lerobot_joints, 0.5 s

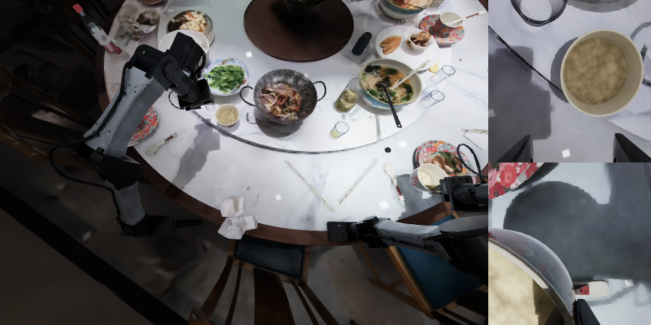R joints -65 85 61 -57 -8 22, 145 -646 98, 20 -8 -98, -98 -9 -19, 7. L joints -29 125 135 -80 0 -41, 425 166 209, 29 -17 -94, 18 -96 22, 45. Camera 42 1 718, 31 3 -95, 2 -100 -3
{"right_j1.pos": -64.7, "right_j2.pos": 85.4, "right_j3.pos": 61.2, "right_j4.pos": -56.7, "right_j5.pos": -8.4, "right_j6.pos": 21.6, "right_grip.pos": 7, "left_j1.pos": -28.9, "left_j2.pos": 124.8, "left_j3.pos": 135.2, "left_j4.pos": -80.3, "left_j5.pos": 0.2, "left_j6.pos": -41.1, "left_grip.pos": 46}

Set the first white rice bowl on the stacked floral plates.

{"right_j1.pos": -64.9, "right_j2.pos": 101.2, "right_j3.pos": 79.6, "right_j4.pos": -56.4, "right_j5.pos": -8.5, "right_j6.pos": 24.4, "right_grip.pos": 2, "left_j1.pos": -28.9, "left_j2.pos": 124.8, "left_j3.pos": 135.2, "left_j4.pos": -80.3, "left_j5.pos": 0.2, "left_j6.pos": -41.1, "left_grip.pos": 47}
